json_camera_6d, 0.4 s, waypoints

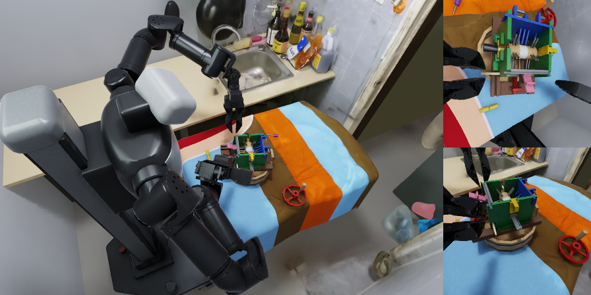R 46 64 1122, 33 -4 94, -19 98 11, 3. L 57 -77 1251, 3 90 43, -100 5 -3, 14. Camera 1146, 0 -57 -82
{"right": {"position": [0.046, 0.064, 1.122], "rotation": [0.924, 0.215, -0.317, -0.190, 0.976, 0.107], "gripper": 0.003}, "left": {"position": [0.057, -0.077, 1.251], "rotation": [0.050, 0.427, -0.903, -0.998, 0.049, -0.032], "gripper": 0.014}}

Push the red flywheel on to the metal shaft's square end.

{"right": {"position": [0.112, 0.105, 1.066], "rotation": [0.884, 0.191, -0.427, -0.212, 0.977, -0.003], "gripper": 0.061}, "left": {"position": [0.055, -0.085, 1.247], "rotation": [0.037, 0.424, -0.905, -0.999, 0.044, -0.020], "gripper": 0.014}}
